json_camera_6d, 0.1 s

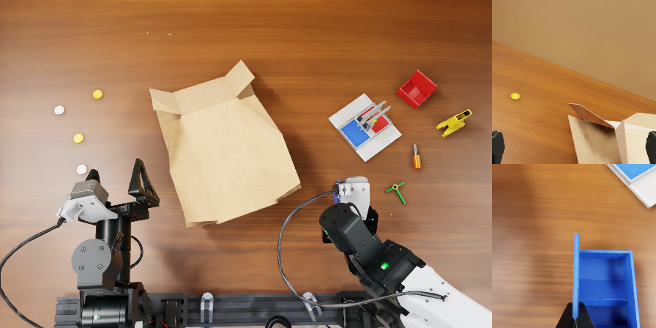R 196 85 865, -1 -42 91, 100 -2 0, 3. L -231 13 740, -7 -93 37, 94 -19 -29, 92. Camera 896, 0 -30 -95
{"right": {"position": [0.196, 0.085, 0.865], "rotation": [-0.020, -0.906, -0.422, 1.000, -0.022, 0.001], "gripper": 0.003}, "left": {"position": [-0.231, 0.013, 0.740], "rotation": [-0.340, -0.323, -0.883, 0.938, -0.190, -0.292], "gripper": 0.092}}

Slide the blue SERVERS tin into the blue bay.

{"right": {"position": [0.194, 0.081, 0.859], "rotation": [-0.011, -0.902, -0.432, 1.000, -0.017, 0.009], "gripper": 0.000}, "left": {"position": [-0.231, 0.013, 0.740], "rotation": [-0.340, -0.323, -0.883, 0.938, -0.190, -0.291], "gripper": 0.092}}
